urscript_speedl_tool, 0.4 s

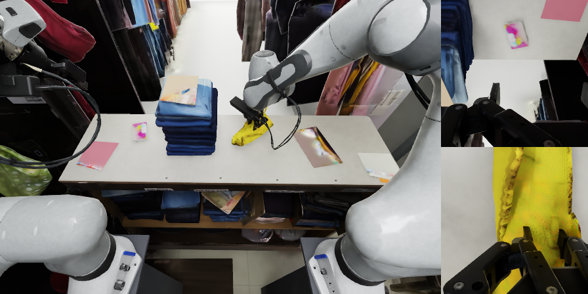R 141 664 651, 0 100 -1, -64 0 77, 29. L -408 312 460, -1 88 47, -100 -2 1, 88. Camera 705, -1 78 63, 100 1 0

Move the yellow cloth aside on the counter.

speedl(in_tool([-0.001, -0.001, -0.003, 0.00, 0.00, -0.02]), a=5) # right
rq_move(92) # right
speedl(in_tool([0.000, 0.000, 0.000, 0.00, 0.00, 0.00]), a=5) # left
rq_move(0) # left
